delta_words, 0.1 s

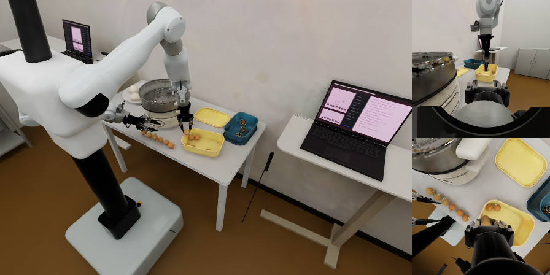R -115 805 932, 0 100 0, 99 0 10, 36. L -284 788 948, 95 31 -7, -7 1 -100, 61. Camera 913, 0 68 74, 100 0 0

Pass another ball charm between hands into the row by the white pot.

R left 33 up 9 near 1 cw 4 close 12 L right 20 up 3 near 14 ccw 1 open 1
